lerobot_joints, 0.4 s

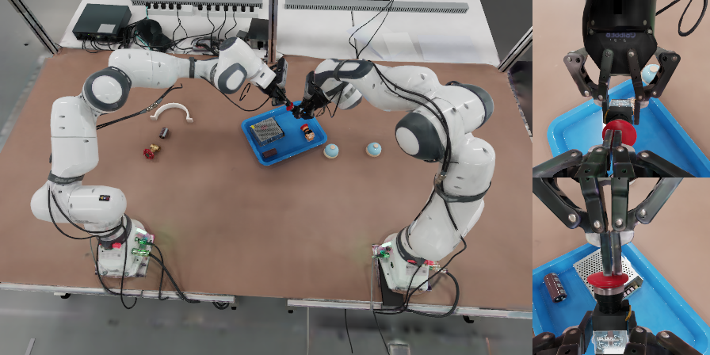R joints 45 19 -15 -118 67 143 -106, 527 -122 154, 6 59 -80, 100 -9 1, 35. L joints 2 54 -59 -90 23 149 45, 533 -72 200, -2 -62 -79, -100 6 -2, 0. Camera -307 -29 1182, 45 2 -89, 5 -100 0
{"right_j1.pos": 44.6, "right_j2.pos": 18.8, "right_j3.pos": -14.7, "right_j4.pos": -118.2, "right_j5.pos": 67.2, "right_j6.pos": 142.8, "right_j7.pos": -106.0, "right_grip.pos": 42, "left_j1.pos": 2.0, "left_j2.pos": 53.8, "left_j3.pos": -59.0, "left_j4.pos": -90.4, "left_j5.pos": 23.1, "left_j6.pos": 148.6, "left_j7.pos": 44.6, "left_grip.pos": 0}

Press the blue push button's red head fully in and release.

{"right_j1.pos": 45.8, "right_j2.pos": 18.2, "right_j3.pos": -14.2, "right_j4.pos": -116.8, "right_j5.pos": 66.2, "right_j6.pos": 142.4, "right_j7.pos": -102.8, "right_grip.pos": 1, "left_j1.pos": -1.0, "left_j2.pos": 58.4, "left_j3.pos": -58.1, "left_j4.pos": -86.7, "left_j5.pos": 23.2, "left_j6.pos": 149.2, "left_j7.pos": 46.1, "left_grip.pos": 0}
